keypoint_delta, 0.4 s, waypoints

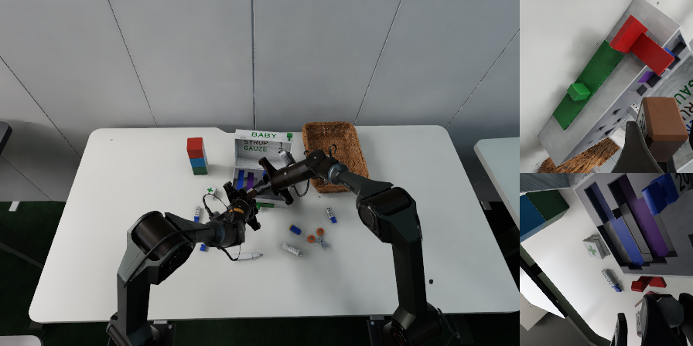R 7 866 509, -73 68 5, 54 63 -55, 19. L -31 866 482, 16 57 81, -53 -64 55, 40. Camera 963, 1 84 55, 100 -1 0

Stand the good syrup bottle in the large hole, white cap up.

R500499500505506495494493506 L493480468504496504494509495
